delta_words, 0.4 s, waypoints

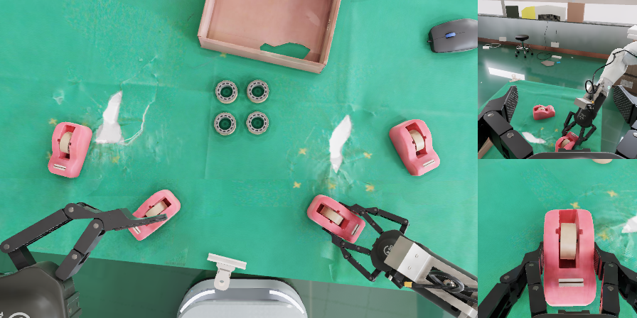R 173 687 -75, -70 56 44, 54 0 84, 52. L -47 284 -82, 98 8 17, 17 -2 -99, 100. Camera 709, -1 100 5, 100 1 0

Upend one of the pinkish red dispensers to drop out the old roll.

R right 2 up 48 away 1 tipaway 0 close 17
